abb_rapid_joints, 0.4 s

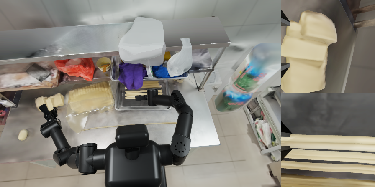R joints -85 -23 118 -78 -39 46 8, 589 -151 28, 50 -2 -87, 87 0 50, 15. L joints -14 36 24 -65 26 32 -2, 496 701 73, 72 44 -53, 52 -85 0, 63. Camera -159 -40 1373, 51 -2 -86, -6 -100 -1
T_ROB_R: MoveAbsJ [-85.0,-22.8,118.1,-77.8,-39.1,45.8,8.5], vmax, fine, tool0;
T_ROB_R: g_MoveTo 15.1;
T_ROB_L: MoveAbsJ [-14.2,36.4,23.6,-64.7,25.9,32.0,-1.7], vmax, fine, tool0;
T_ROB_L: g_MoveTo 62.8;

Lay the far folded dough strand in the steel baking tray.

T_ROB_R: MoveAbsJ [-84.9,-22.4,118.2,-77.0,-38.8,45.2,9.2], vmax, fine, tool0;
T_ROB_R: g_MoveTo 27.3;
T_ROB_L: g_MoveTo 62.5;
